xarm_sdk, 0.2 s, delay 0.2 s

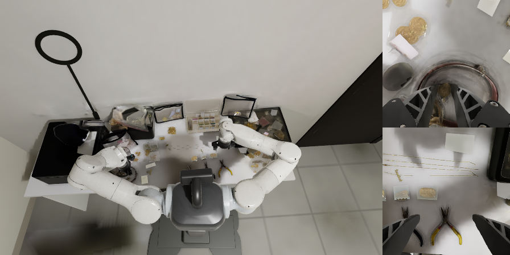R 358 -188 117, 0 0 -100, 9 -100 0, 79. L 296 428 16, -2 -1 -100, -79 -61 2, 19. Camera -174 21 1326, 51 -2 -86, -6 -100 -2
right.set_servo_cartesian([357.6, -188.3, 116.6, -179.7, 0.0, 4.9])
right.set_gripper_position(820)
left.set_servo_cartesian([296.3, 428.4, 15.6, 178.9, 0.0, -52.2])
left.set_gripper_position(200)

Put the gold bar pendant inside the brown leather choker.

right.set_servo_cartesian([357.7, -188.3, 116.7, -179.7, 0.0, 4.9])
right.set_gripper_position(829)
left.set_servo_cartesian([296.6, 428.2, 15.8, 178.9, 0.1, -52.2])
left.set_gripper_position(355)
